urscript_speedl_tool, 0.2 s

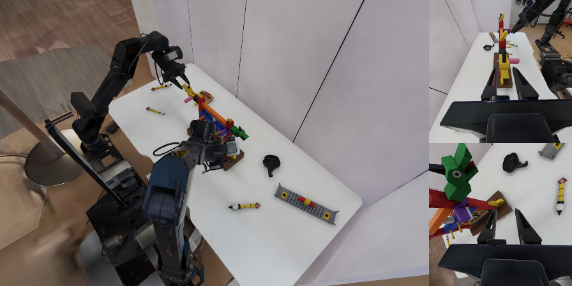R 43 720 442, 57 73 38, 12 38 -92, 40. L -129 657 755, 64 26 -72, -75 2 -66, 35. Camera 900, 0 82 57, 100 0 0

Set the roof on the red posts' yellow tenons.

speedl(in_tool([0.079, 0.096, 0.072, -0.31, 0.09, 0.13]), a=5) # right
rq_move(149) # right
speedl(in_tool([0.000, 0.000, 0.000, 0.00, 0.00, 0.00]), a=5) # left
rq_move(161) # left
